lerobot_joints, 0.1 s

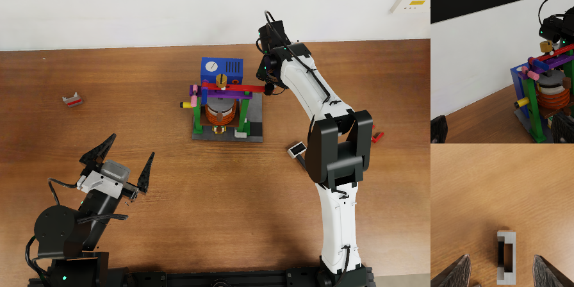R joints 11 140 124 -48 18 34, 575 -180 74, 45 -22 -87, -44 -90 0, 46. L joints 1 29 19 9 26 15, 268 185 277, 91 -41 -1, -40 -88 -24, 82. Camera 70 30 787, 37 -2 -93, -3 -100 1
{"right_j1.pos": 11.0, "right_j2.pos": 140.3, "right_j3.pos": 124.2, "right_j4.pos": -48.1, "right_j5.pos": 17.5, "right_j6.pos": 33.8, "right_grip.pos": 46, "left_j1.pos": 1.5, "left_j2.pos": 29.3, "left_j3.pos": 18.9, "left_j4.pos": 9.4, "left_j5.pos": 26.2, "left_j6.pos": 14.9, "left_grip.pos": 82}

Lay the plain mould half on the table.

{"right_j1.pos": 10.5, "right_j2.pos": 140.8, "right_j3.pos": 124.3, "right_j4.pos": -48.0, "right_j5.pos": 17.2, "right_j6.pos": 33.5, "right_grip.pos": 46, "left_j1.pos": 1.5, "left_j2.pos": 29.3, "left_j3.pos": 18.9, "left_j4.pos": 9.4, "left_j5.pos": 26.2, "left_j6.pos": 14.9, "left_grip.pos": 82}
